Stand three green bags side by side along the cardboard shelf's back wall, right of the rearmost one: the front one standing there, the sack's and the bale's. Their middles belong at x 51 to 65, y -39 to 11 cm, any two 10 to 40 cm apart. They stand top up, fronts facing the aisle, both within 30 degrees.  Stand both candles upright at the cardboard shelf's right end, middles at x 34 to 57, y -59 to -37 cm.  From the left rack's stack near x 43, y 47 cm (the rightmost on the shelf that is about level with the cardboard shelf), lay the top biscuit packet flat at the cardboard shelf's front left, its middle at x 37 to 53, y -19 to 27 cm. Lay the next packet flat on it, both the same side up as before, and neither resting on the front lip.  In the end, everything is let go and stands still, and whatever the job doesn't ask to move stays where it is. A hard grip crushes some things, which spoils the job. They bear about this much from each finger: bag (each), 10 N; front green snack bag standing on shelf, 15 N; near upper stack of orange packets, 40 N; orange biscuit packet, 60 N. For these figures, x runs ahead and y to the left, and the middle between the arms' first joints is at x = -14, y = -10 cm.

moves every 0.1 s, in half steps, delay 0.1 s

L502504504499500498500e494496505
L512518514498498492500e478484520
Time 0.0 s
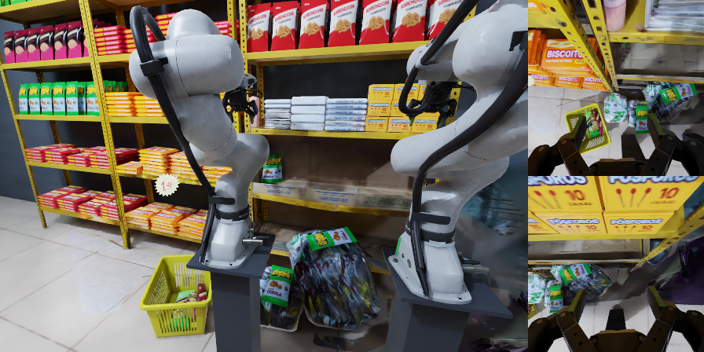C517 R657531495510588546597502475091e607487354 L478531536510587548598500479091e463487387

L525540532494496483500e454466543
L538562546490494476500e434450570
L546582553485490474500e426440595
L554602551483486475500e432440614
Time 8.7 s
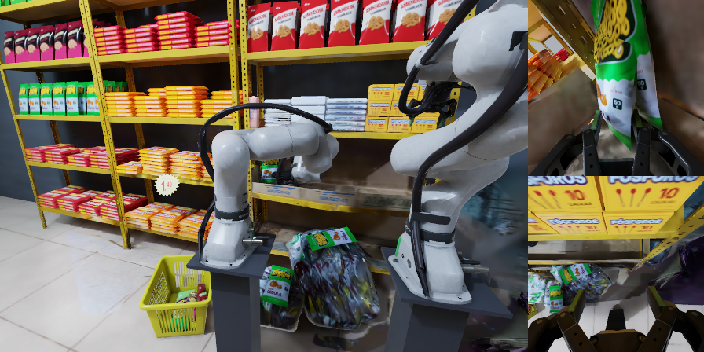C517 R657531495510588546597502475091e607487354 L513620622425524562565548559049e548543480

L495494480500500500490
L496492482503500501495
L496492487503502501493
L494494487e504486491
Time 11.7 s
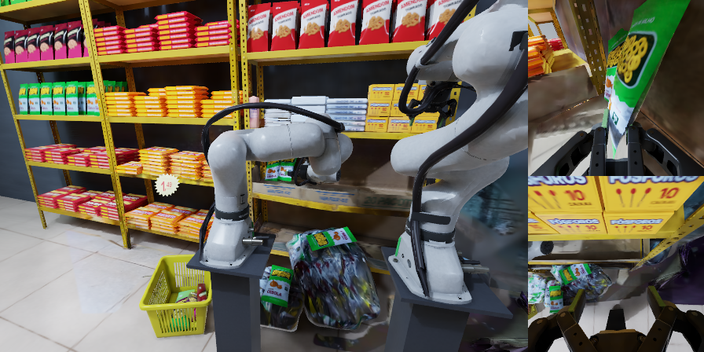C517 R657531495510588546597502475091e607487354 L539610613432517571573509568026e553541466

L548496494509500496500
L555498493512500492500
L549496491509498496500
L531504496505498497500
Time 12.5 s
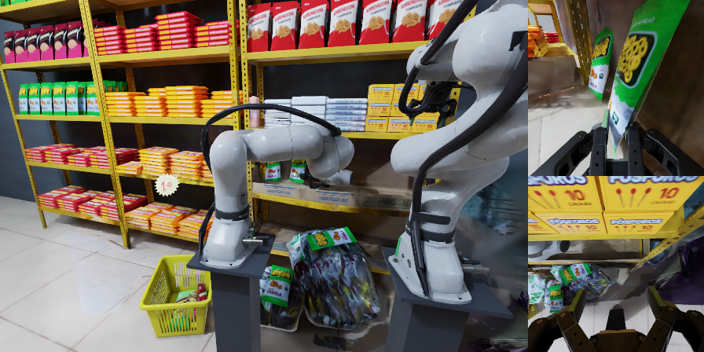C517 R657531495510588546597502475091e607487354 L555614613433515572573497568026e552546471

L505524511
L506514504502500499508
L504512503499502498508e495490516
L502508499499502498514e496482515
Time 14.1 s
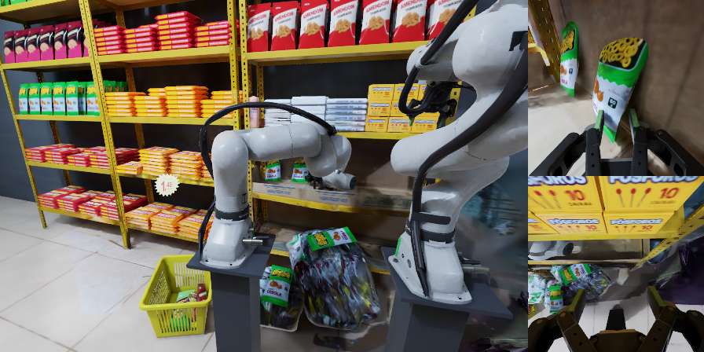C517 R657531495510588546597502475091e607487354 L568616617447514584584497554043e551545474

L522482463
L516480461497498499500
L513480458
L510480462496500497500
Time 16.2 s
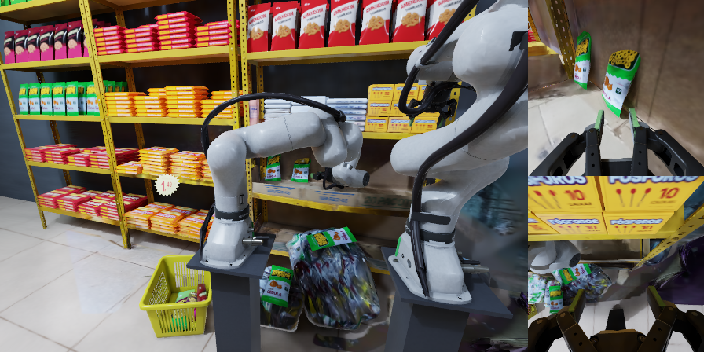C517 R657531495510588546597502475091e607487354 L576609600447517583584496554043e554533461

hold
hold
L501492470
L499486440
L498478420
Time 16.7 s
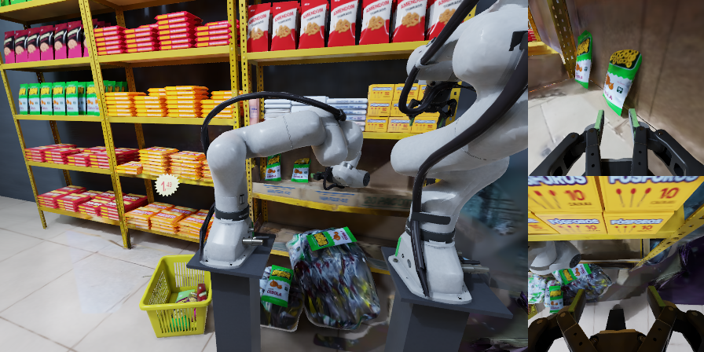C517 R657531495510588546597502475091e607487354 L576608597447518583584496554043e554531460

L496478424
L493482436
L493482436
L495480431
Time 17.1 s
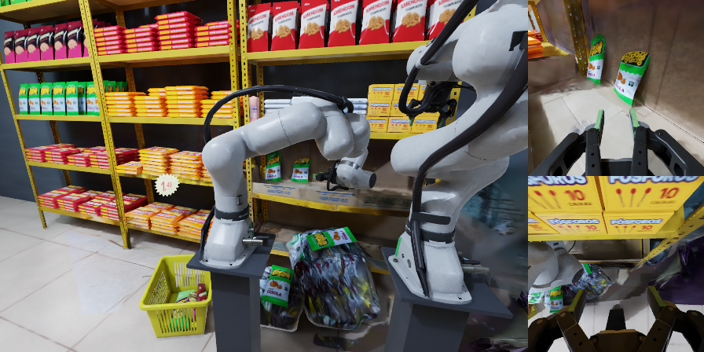C517 R657531495510588546597502475091e607487354 L576605581447517583584497554043e554523447

L496480428
L496480433
L495480436
L494480434
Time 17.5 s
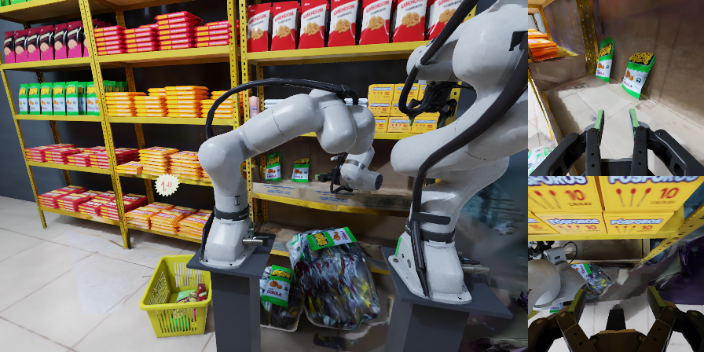C517 R657531495510588546597502475091e607487354 L575601566447517583584497554043e551516437

L495482431
L495482431
L495482431
L494482434
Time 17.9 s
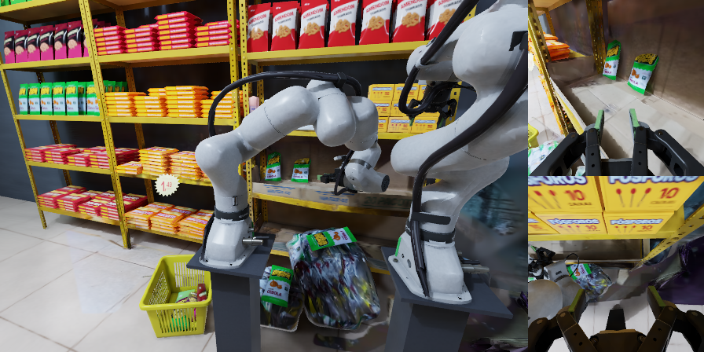C517 R657531495510588546597502475091e607487354 L575597552447517583584497554043e547510429

L495482431
L495482431e475480454
L494484438e477484458
L495490462
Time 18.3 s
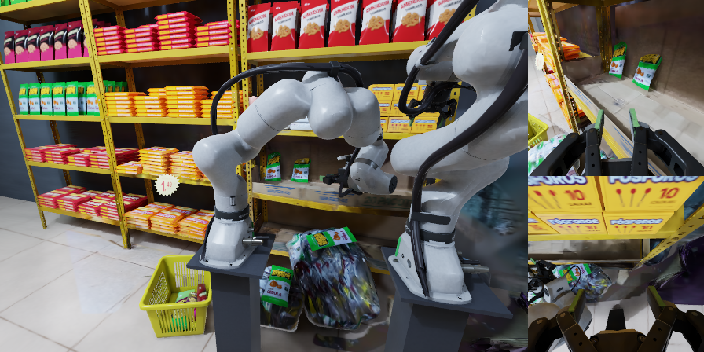C517 R657531495510588546597502475091e607487354 L575594538448517583584496554043e542504421

L495492471
L496492473
L497490466
L497494470
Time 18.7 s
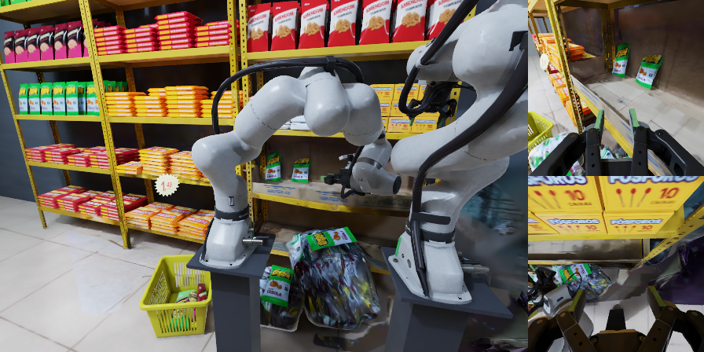C517 R657531495510588546597502475091e607487354 L574592531447517583584496554043e539502417

L497498481
L497498486
L497496486
L496496484
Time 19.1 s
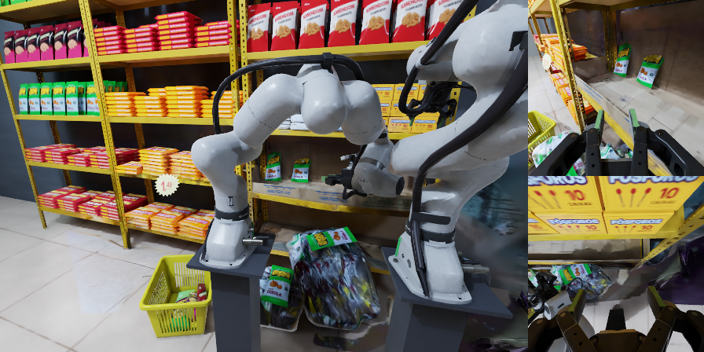C517 R657531495510588546597502475091e607487354 L574591527447517583584496554043e538501415

L497496486
L497496486
L497498490
L496500497
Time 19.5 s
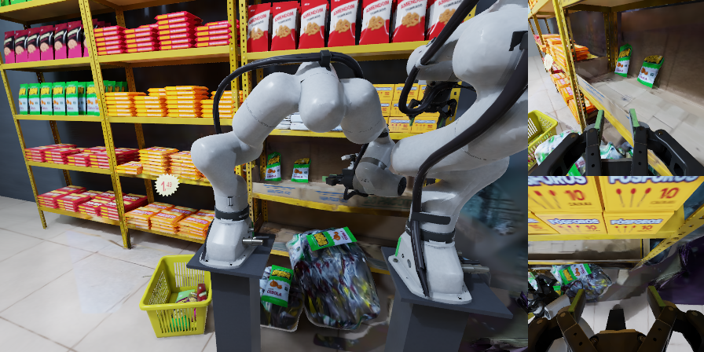C517 R657531495510588546597502475091e607487354 L574590524448517583584496554043e536500414

hold
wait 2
L497504499497498499500e501500502
L491514500492496502500e502502504
L486528503487496504500e506502508
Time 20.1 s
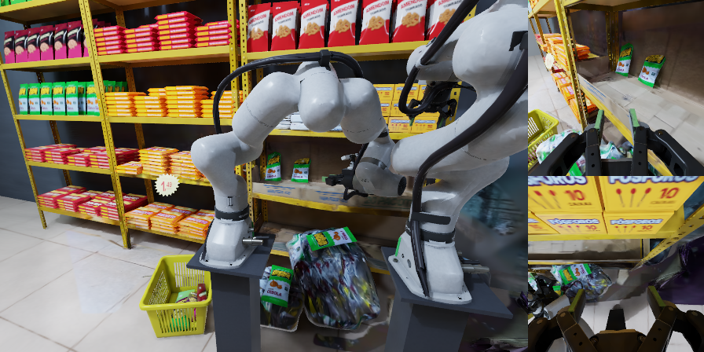C517 R657531495510588546597502475091e607487354 L573591523446518582583498555043e537500415

L478542504481494507500e509504513
L470552502476492510500e512506519
L464560500470490511500e514506520
L461570497465490511500e514508524
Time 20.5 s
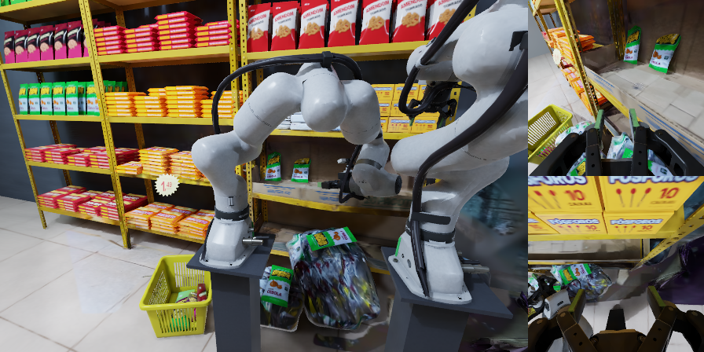C517 R657531495510588546597502475091e607487354 L568599524441527576581511558043e538500418

L457578495461490511500e516510528
L455584491458492510500e518510531
L456584488455492509500e517510534
L456586484452492506500e519510538
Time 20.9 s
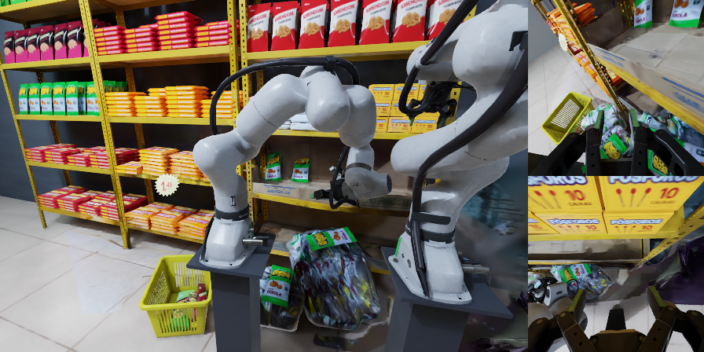C517 R657531495510588546597502475091e607487354 L558616522434543561575535556043e541501424

L457588481450492503500e518512540
L460588478450492498500e517512543
L463586474449494496500e516512546
L470582475450496494500e514512547
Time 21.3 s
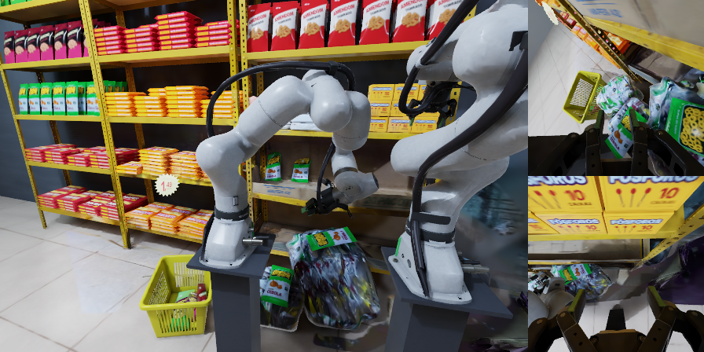C517 R657531495510588546597502475091e607487354 L549634517430560538571556543043e545503433

L472578476453496490500e513512549
L476574478455498486500e511512548
L480568478458500483500e508510547
L484562481463500478500e506508548
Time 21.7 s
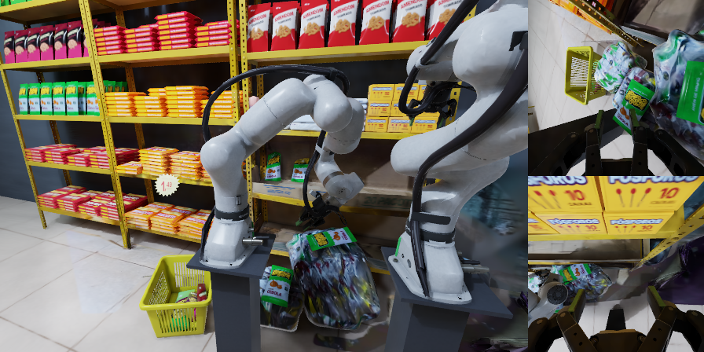C517 R657531495510588546597502475091e607487354 L543650512434574513575562523043e547505443

L487558487466500477500e503508547
L487552491471500477500e502510548
L487548495475502477500e502512548
L489542496478502478500e500510545
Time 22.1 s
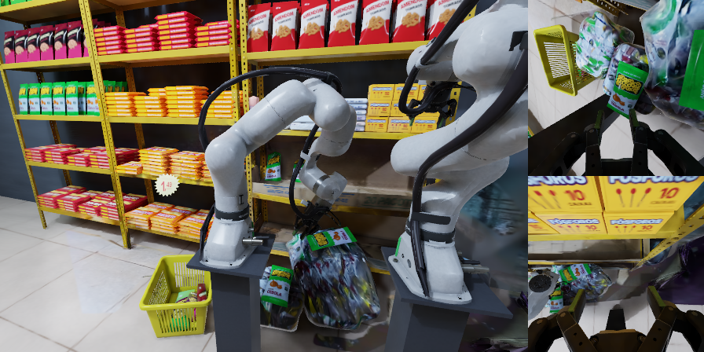C517 R657531495510588546597502475091e607487354 L540661509447585494584553509043e547507453

L488538499482502478500e497510544
L488534504486502480500e496510542
L485530505490502480500e496508538
L487526504491502482500e495508534
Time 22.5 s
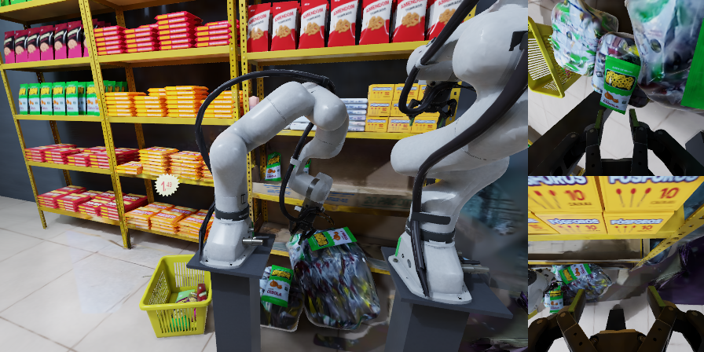C517 R657531495510588546597502475091e607487354 L537669509462591482592539501043e547508463

L487522506495502485500e495506529
L487518506496502488500e495506527
L487514506499502489500e495504522
L488512504498502492500e495504518
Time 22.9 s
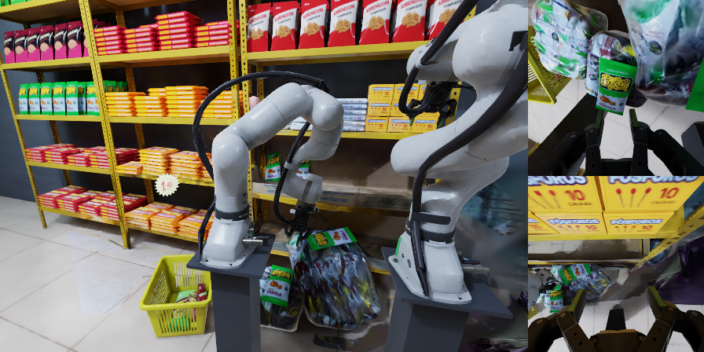C517 R657531495510588546597502475091e607487354 L534673510470593480595530499043e546509468

L493510504499502494500e497504513
L497506504e499504507
L499504503e499502503
hold
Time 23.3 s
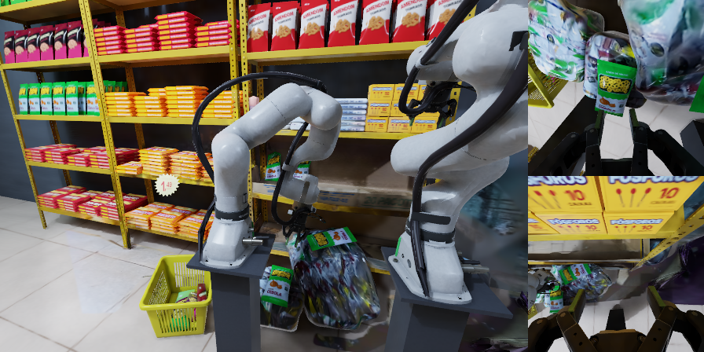C517 R657531495510588546597502475091e607487354 L534674511473594479596527498043e544509473

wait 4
L481514507495502485500
L463524516489502470500
L446526522488500462500
L454520520489502461500
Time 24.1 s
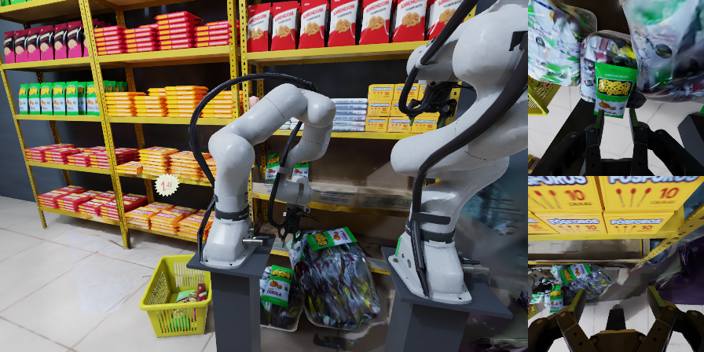C517 R657531495510588546597502475091e607487354 L528677513485596475599515496043e539510483

L463518507493504463505
L458520501496504464505
L457520503497502463505
L457520503499500462500
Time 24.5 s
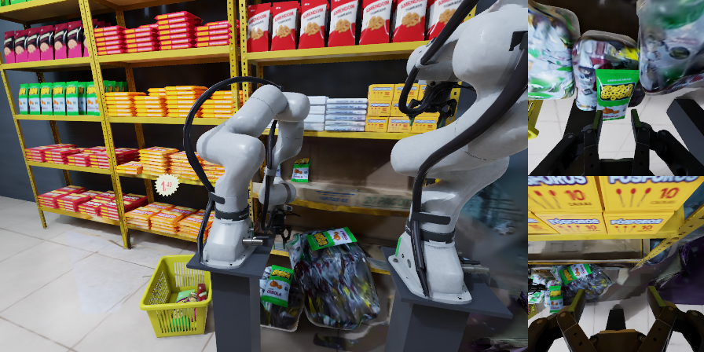C517 R657531495510588546597502475091e607487354 L519681514510595470599487493048e518510507

L459522498502500463500
L462522492502502463500
L465522488506500463500
L466522486509498464500
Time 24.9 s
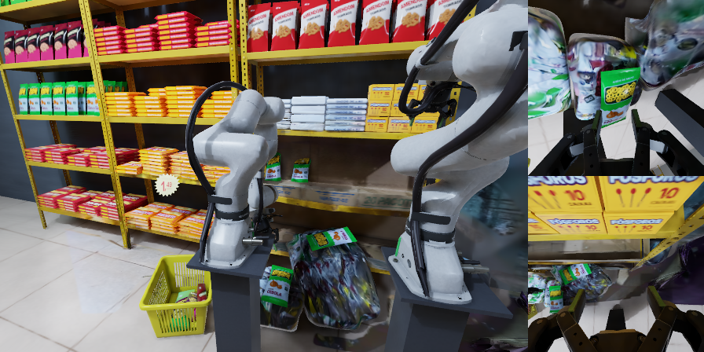C517 R657531495510588546597502475091e607487354 L510685513535589470592461493049e495515520

L481514489507498479500
L487512491505498484500
L495510489507500483500
L485516483507498479500
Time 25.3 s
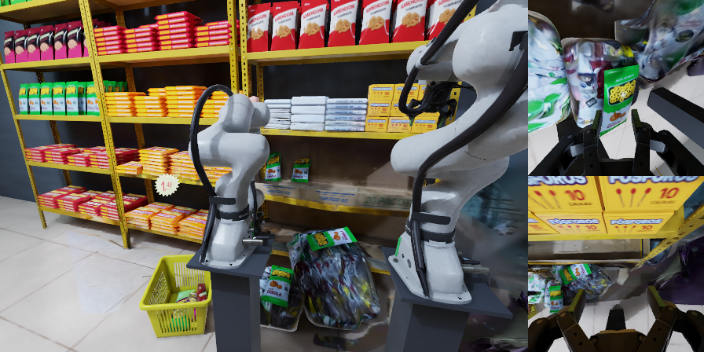C517 R657531495510588546597502475091e607487354 L506688511550583475584446492049e480520524

L481512494506498486500
L489506496506498490500
L500504491504500491500
L496508488504498489500
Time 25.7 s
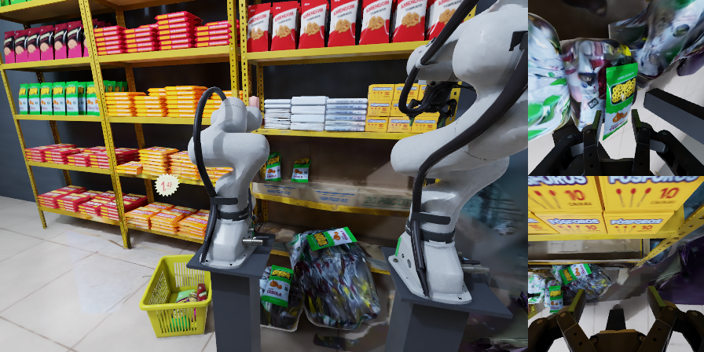C517 R657531495510588546597502475091e607487354 L503690509559578479578439490049e472525526

L488508493504498489500
L488506495506498490500
L491506491504500491500
L495506494503500492500
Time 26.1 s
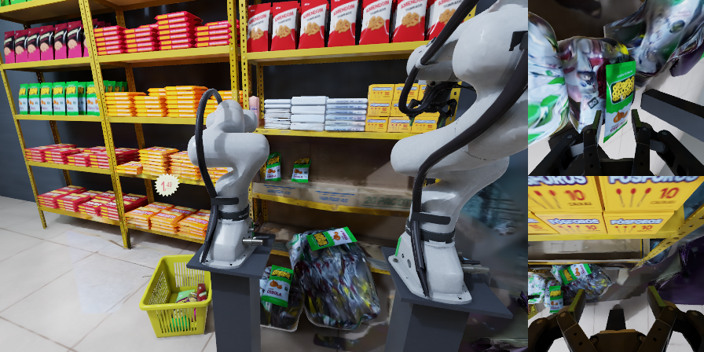C517 R657531495510588546597502475091e607487354 L501691507565574483574433489049e467528526

L497504499
hold
hold
hold
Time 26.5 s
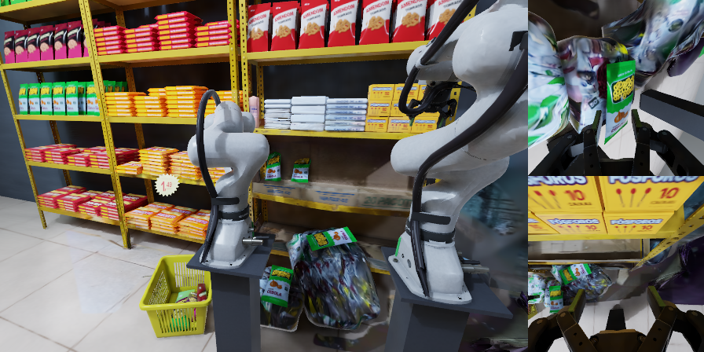C517 R657531495510588546597502475091e607487354 L501692506567573483572431489049e465529526

hold
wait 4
L506512495498494487500
L515524490499488476500
L512538488500486469500
